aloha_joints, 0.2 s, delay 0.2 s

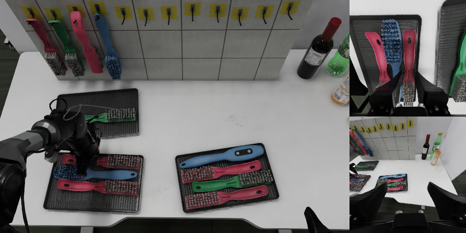R joints 7 1 -29 4 64 0, 102 -283 259, 86 16 -48, 13 -99 -10, 99. L joints -8 101 -49 0 42 -97, 274 265 44, -2 0 -100, 100 -2 -2, 30. Camera -6 -2 853, 46 4 -89, 3 -100 -3
[-0.145, 1.761, -0.853, 0.000, 0.736, -1.701, 0.30, 0.114, 0.013, -0.506, 0.071, 1.111, -0.006, 1.00]

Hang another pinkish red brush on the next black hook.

[-0.144, 1.793, -0.836, -0.002, 0.685, -1.700, 0.29, 0.114, 0.013, -0.506, 0.071, 1.111, -0.006, 1.00]
